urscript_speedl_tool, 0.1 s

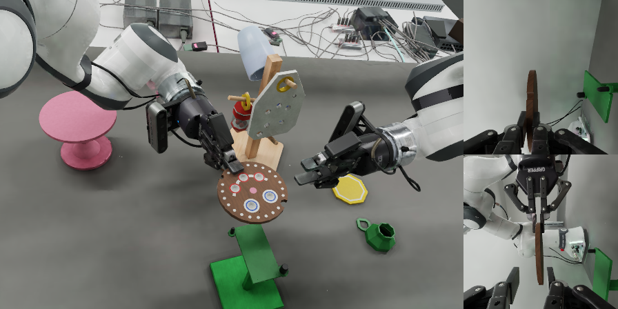R 208 512 412, -91 1 -42, 1 100 0, 34. L 81 518 411, 53 1 -85, 2 100 3, 8. Camera 787, 11 75 65, 99 -14 0

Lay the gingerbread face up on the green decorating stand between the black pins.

speedl(in_tool([0.000, 0.000, 0.000, 0.00, 0.00, 0.00]), a=5) # right
rq_move(152) # right
speedl(in_tool([-0.004, -0.003, -0.001, -0.02, -0.01, -0.01]), a=5) # left
rq_move(255) # left
